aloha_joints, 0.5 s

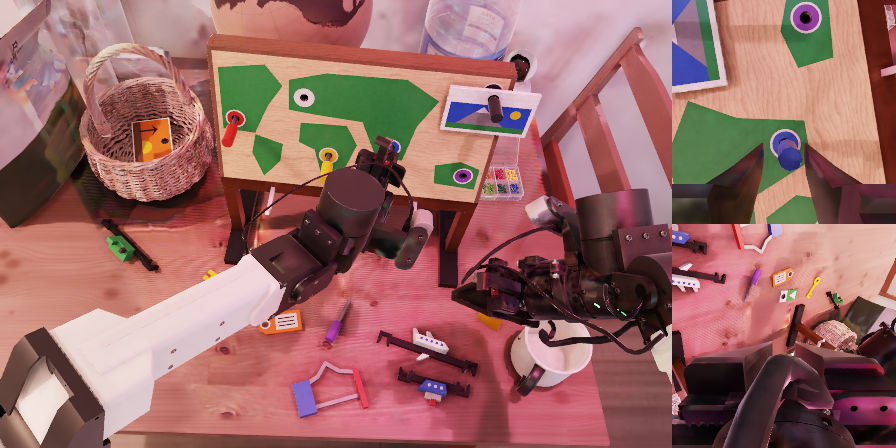R joints 8 73 78 -68 -36 16, 259 -163 264, 26 64 -72, -11 76 64, 20. L joints -47 112 91 4 -19 88, 450 -86 258, 85 -43 -30, -23 19 -95, 29. Camera 0 4 849, 52 -3 -85, -1 -100 3
[-0.816, 1.956, 1.586, 0.073, -0.338, 1.542, 0.33, 0.138, 1.279, 1.358, -1.188, -0.634, 0.280, 0.22]

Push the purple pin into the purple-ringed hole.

[-0.838, 1.860, 1.486, 0.064, -0.357, 1.537, 0.35, 0.138, 1.279, 1.358, -1.188, -0.634, 0.280, 0.24]
